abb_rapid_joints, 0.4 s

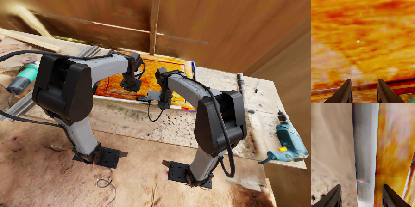R joints 31 118 86 -59 0 -64, 326 -41 43, -2 -2 -100, 100 8 -2, 45. L joints -12 113 81 -53 0 -8, 377 154 54, 9 -1 -100, -7 -100 1, 29. Camera 49 1 601, 45 1 -90, 18 -98 9
T_ROB_R: MoveAbsJ [30.6,117.8,85.8,-59.3,0.5,-63.9], vmax, fine, tool0;
T_ROB_R: g_MoveTo 44.8;
T_ROB_L: MoveAbsJ [-11.5,113.2,81.4,-53.2,-0.4,-7.8], vmax, fine, tool0;
T_ROB_L: g_MoveTo 28.9;

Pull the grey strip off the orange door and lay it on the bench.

T_ROB_R: MoveAbsJ [30.7,117.4,85.9,-58.7,0.5,-63.8], vmax, fine, tool0;
T_ROB_R: g_MoveTo 0.4;
T_ROB_L: MoveAbsJ [-11.7,114.0,80.3,-51.9,-0.2,-8.0], vmax, fine, tool0;
T_ROB_L: g_MoveTo 28.0;
